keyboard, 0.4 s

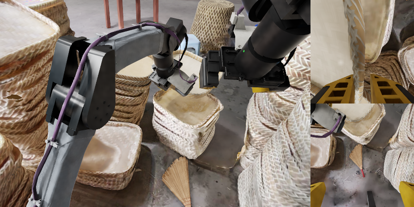R 172 236 323, 2 89 46, 100 0 -5, 93. L 60 399 545, 19 89 41, -59 43 -68, 15. Camera 786, 2 67 74, 100 -4 0

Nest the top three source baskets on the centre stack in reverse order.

L> a1 f57 s7 k4 j3 x5
